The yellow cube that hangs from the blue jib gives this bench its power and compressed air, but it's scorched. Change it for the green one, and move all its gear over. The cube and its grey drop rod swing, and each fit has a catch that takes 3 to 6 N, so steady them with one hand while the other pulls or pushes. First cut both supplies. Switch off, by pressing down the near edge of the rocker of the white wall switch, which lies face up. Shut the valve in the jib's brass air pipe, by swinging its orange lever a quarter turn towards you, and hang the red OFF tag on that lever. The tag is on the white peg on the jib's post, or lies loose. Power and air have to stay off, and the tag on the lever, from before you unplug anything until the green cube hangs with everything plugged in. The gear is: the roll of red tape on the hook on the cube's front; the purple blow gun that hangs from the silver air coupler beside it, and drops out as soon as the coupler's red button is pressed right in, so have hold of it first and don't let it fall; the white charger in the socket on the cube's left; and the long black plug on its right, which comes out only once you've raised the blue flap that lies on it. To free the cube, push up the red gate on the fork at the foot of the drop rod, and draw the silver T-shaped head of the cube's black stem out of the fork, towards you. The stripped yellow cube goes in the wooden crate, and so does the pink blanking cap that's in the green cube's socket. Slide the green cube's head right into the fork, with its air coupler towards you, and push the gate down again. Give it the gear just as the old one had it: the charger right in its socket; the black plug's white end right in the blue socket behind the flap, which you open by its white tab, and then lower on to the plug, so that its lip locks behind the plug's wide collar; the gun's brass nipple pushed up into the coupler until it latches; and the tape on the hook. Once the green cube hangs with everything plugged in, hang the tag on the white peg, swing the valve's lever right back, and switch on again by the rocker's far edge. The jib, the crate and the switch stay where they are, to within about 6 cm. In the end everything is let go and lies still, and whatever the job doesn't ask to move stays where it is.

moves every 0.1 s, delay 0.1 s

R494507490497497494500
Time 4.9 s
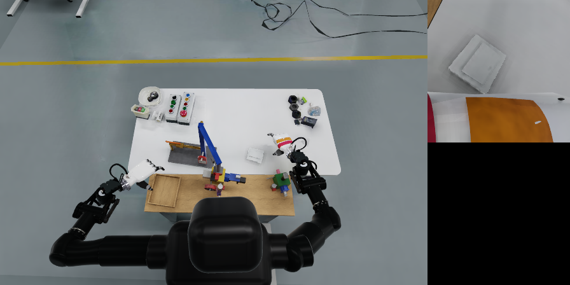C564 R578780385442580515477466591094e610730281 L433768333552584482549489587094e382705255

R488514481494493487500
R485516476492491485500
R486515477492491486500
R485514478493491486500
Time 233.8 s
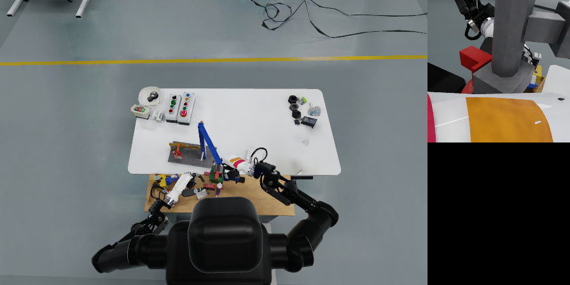C564 R506754337415538463455487589020e606730286 L489762325599507493507497600026e399746248

L495499500
L496499499
L496499499
L495499500
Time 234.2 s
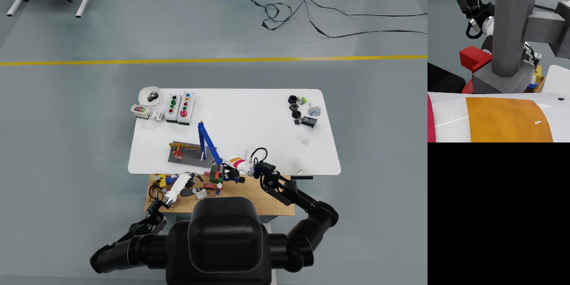C564 R506754337415538463455487589020e606730286 L487762325599507493507497600026e398744248

L495499500
L497499500
L498500499
hold
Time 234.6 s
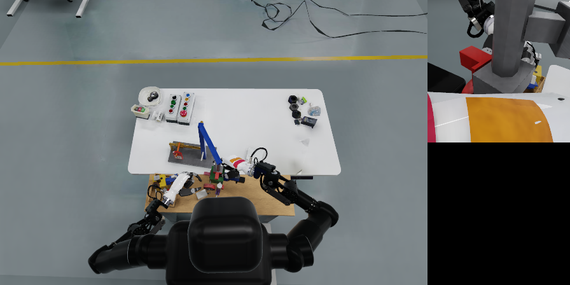C564 R506754337415538463455487589020e606730286 L486762325599507493507497600026e397743247

hold
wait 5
L499499506501500502500
L497499512502499504500
L496499515503499505500
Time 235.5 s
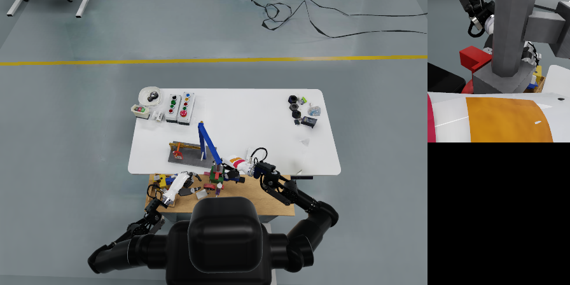C564 R506754337415538463455487589020e606730286 L485761327599510493507496600026e397743248

L496500514502500505500
L495500515502499506500
L496499511502499504500
L501499510502499506500
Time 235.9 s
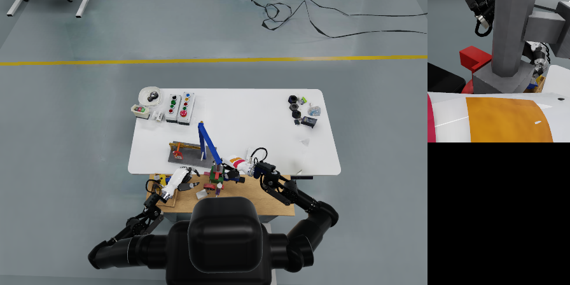C564 R506754337415538463455487589020e606730286 L483761332598517495506494600026e397743252

L503500512502498510500
L505497510503499508500
L505496509503499507500
L505498509502499507500
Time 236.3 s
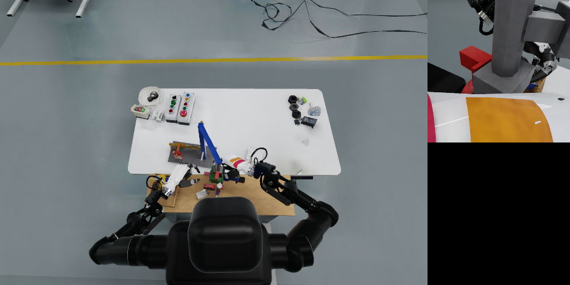C564 R506754337415538463455487589020e606730286 L484762336595530498504493600026e397743256

L505497509502499507500
L504497508502499506500
L506498504
L507500501
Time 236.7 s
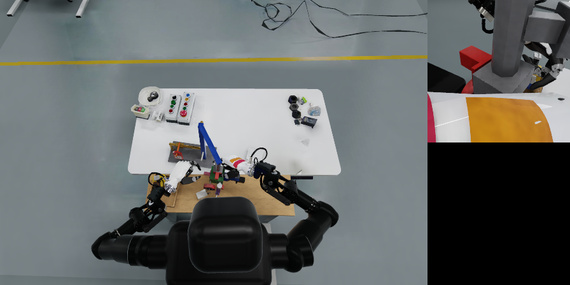C564 R506754337415538463455487589020e606730286 L486762339593538500504491600026e398744260

L507502500
L506502500
L505502500
L505502501
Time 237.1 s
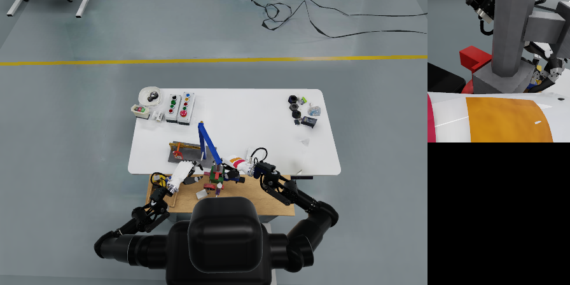C564 R506754337415538463455487589020e606730286 L488762339593537500504491600026e399746260

L504502501
L504502501
L504502500
L504502500
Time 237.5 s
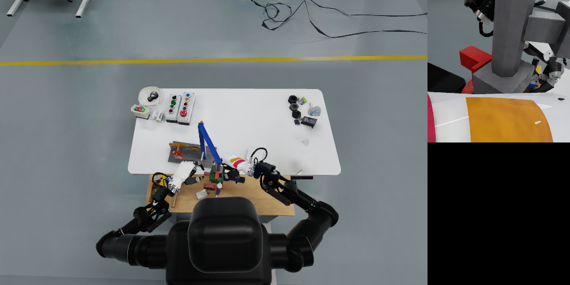C564 R506754337415538463455487589020e606730286 L490763339593537500504491600026e401747261

L504502501
L504502501
L504502501
L505502500
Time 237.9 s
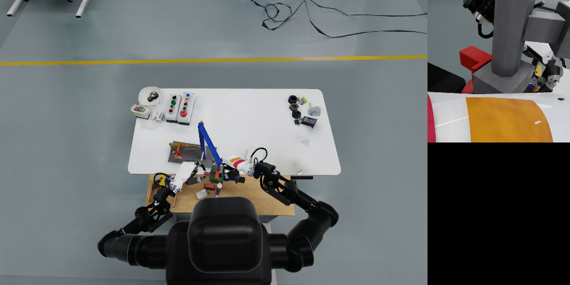C564 R506754337415538463455487589020e606730286 L491763339593537500504491600026e402748261

L505502500
L504502501
L502501501500500500477
L501500501500500500477
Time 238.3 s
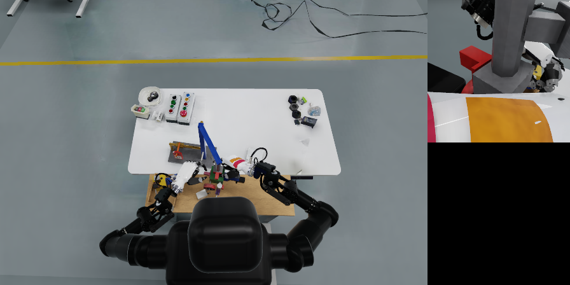C564 R506754337415538463455487589020e606730286 L492764339593537500504491600015e403749262

L501500500500500500494
hold
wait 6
L496500501
L492500502
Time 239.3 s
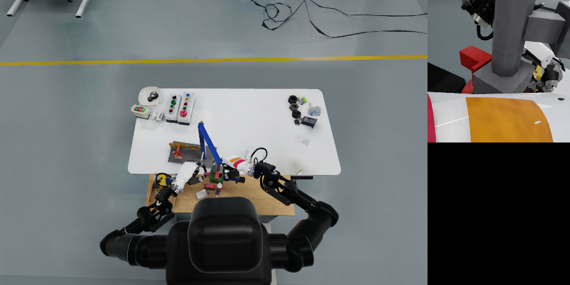C564 R506754337415537463455487589020e606730286 L492764339593537499504491600014e402749262

L489500502
L489500503
L490501503
L490500503
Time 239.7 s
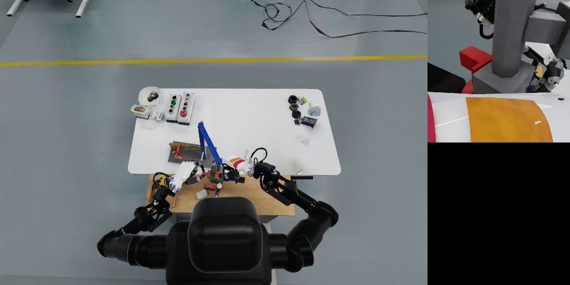C564 R506754337415537463455487589020e606730286 L489764340593537499505491599014e401747261

L491500503
L492501502
L492501502
L492501502
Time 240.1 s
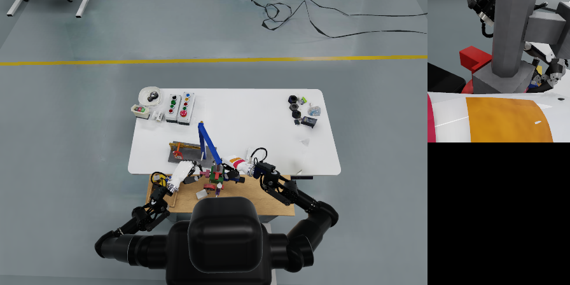C564 R506754337415537463455487589020e606730286 L487764340593537499505491599014e399746260

L494500502
L495500502
L494500502
L493501502
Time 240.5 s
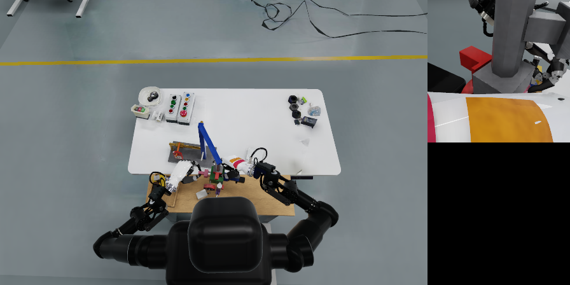C564 R506754337415537463455487589020e606730286 L486763340593537499505491599014e398745260

L493501502
L494500502
L494500502
L494500502
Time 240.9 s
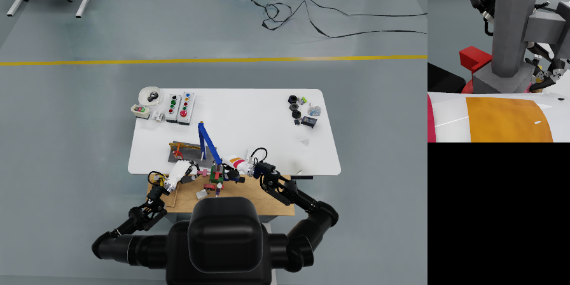C564 R506754337415537463455487589020e606730286 L484763341593537499505491599014e397744260

L493500502
L493500501
L495501501
L497501501
